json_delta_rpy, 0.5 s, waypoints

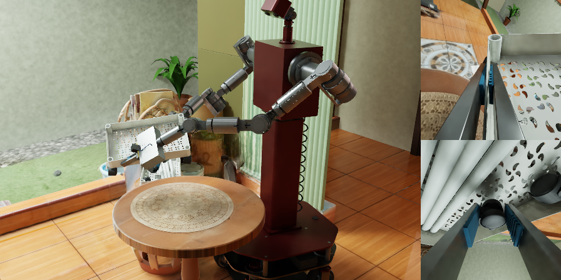R 515 -316 -38, 25 -26 -93, 79 61 4, 34. L 710 60 171, 75 -39 -53, -10 -86 50, 4. Camera 950 1678 847, -32 -88 -34, -94 34 0

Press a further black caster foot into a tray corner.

{"right": {"position": {"x": -0.7, "y": -1.9, "z": 30.0}, "rotation": {"roll": -0.2, "pitch": -0.7, "yaw": -0.3}, "grip": 0.00}, "left": {"position": {"x": -0.3, "y": -0.7, "z": -0.1}, "rotation": {"roll": -0.3, "pitch": 0.0, "yaw": 0.0}, "grip": 0.00}}
